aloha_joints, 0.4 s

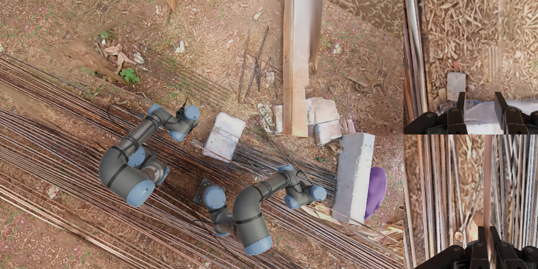R joints -134 -97 -117 -53 88 -135, 254 -694 210, 1 -7 -100, 100 1 0, 7. L joints -98 -78 -135 -57 86 -101, 318 49 212, 1 -7 -100, 100 3 0, 34. Camera 0 1 1686, 20 -2 -98, 45 -89 11
[-1.716, -1.360, -2.356, -0.989, 1.503, -1.755, 0.39, -2.336, -1.699, -2.050, -0.920, 1.529, -2.363, 0.08]

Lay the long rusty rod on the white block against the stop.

[-1.716, -1.360, -2.356, -0.989, 1.503, -1.755, 0.39, -1.911, -1.602, -2.145, -0.948, 1.525, -1.947, 0.00]
